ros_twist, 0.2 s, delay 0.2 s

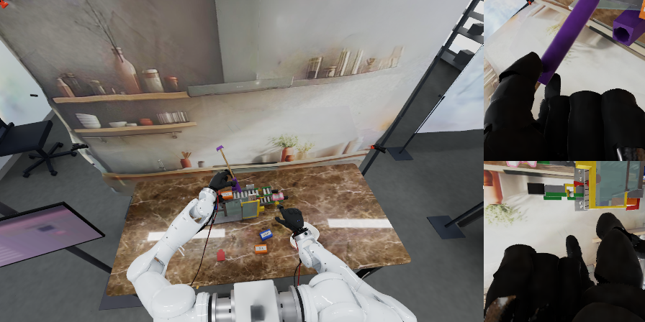R 416 -169 256, 47 78 -41, -84 25 -48, 37, tips 2 -118 210, 12 -168 195, -24 -127 100, -12 -129 91, 9 -120 82. L 583 43 335, 18 -96 -20, 97 20 -11, 18, tips -19 129 201, -11 149 190, -28 125 101, -16 122 93, 2 118 86. Camera -85 28 1237, 66 -3 -75, -7 -100 -2

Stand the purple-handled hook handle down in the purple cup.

right_twist: {linear: {x: 0.056, y: -0.229, z: -0.138}, angular: {x: -0.01, y: 0.61, z: 0.10}}
right_gripper: {position: 0.040}
right_thumb: {thumb_x: 0.000, thumb_y: 0.000, thumb_z: 0.000}
right_index: {index_x: 0.000, index_y: 0.000, index_z: 0.000}
right_middle: {middle_x: 0.000, middle_y: 0.000, middle_z: 0.000}
right_ring: {ring_x: 0.000, ring_y: 0.000, ring_z: 0.000}
right_little: {little_x: 0.000, little_y: 0.000, little_z: 0.000}
left_twist: {linear: {x: 0.059, y: 0.007, z: -0.032}, angular: {x: 0.30, y: -0.12, z: -0.17}}
left_gripper: {position: 0.000}
left_thumb: {thumb_x: 0.000, thumb_y: 0.000, thumb_z: 0.000}
left_index: {index_x: 0.000, index_y: 0.000, index_z: 0.000}
left_middle: {middle_x: 0.000, middle_y: 0.000, middle_z: 0.000}
left_ring: {ring_x: 0.000, ring_y: 0.000, ring_z: 0.000}
left_little: {little_x: 0.000, little_y: 0.000, little_z: 0.000}
